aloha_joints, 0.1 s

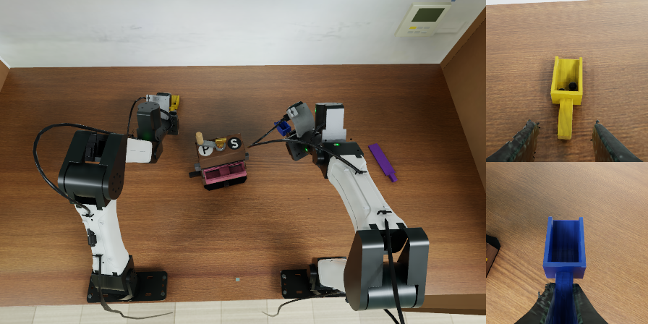R joints 1 80 52 -21 -17 -22, 371 -188 161, 62 30 -72, 48 -87 4, 11. L joints -7 124 59 34 -1 0, 533 187 40, 86 -9 -50, -11 -99 0, 40. Camera -46 -36 878, 43 -2 -90, -2 -100 2
[-0.130, 2.157, 1.038, 0.594, -0.012, 0.000, 0.42, 0.020, 1.389, 0.906, -0.366, -0.294, -0.378, 0.12]

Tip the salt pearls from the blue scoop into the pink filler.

[-0.130, 2.157, 1.038, 0.594, -0.012, 0.000, 0.42, 0.003, 1.536, 0.904, -0.206, -0.336, -0.365, 0.00]
